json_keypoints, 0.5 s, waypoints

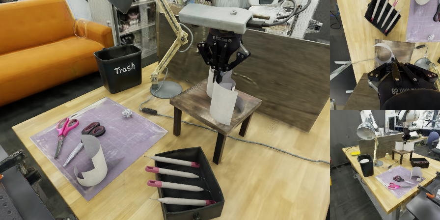R 630 -189 237, 0 -1 -100, 2 100 -1, 3. Camera 190 -381 486, 61 51 -61, 64 -77 -1
{"arm": {"points": [630.6, -188.2, 357.3, 630.0, -200.3, 237.4, 630.4, -177.3, 237.3]}}

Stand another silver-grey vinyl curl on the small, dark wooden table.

{"arm": {"points": [627.5, -187.3, 359.1, 626.8, -197.8, 239.2, 627.2, -177.8, 239.1]}}
